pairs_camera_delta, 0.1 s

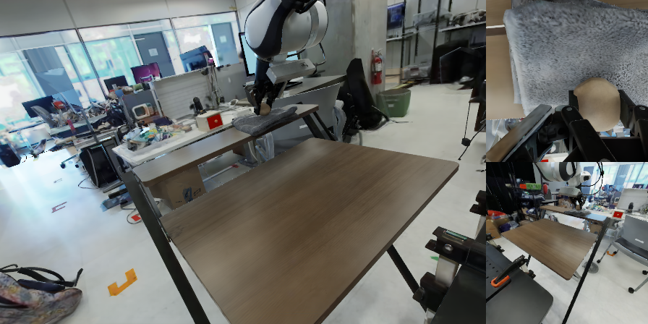R 64 -169 756, -6 69 72, -84 36 -41, 42. Camera 341, -21 -89 -40

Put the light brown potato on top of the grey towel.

position x=-5 y=+2 z=+3 rotation rx=+0.5 ry=+0.1 rz=-1.2 grip=-40
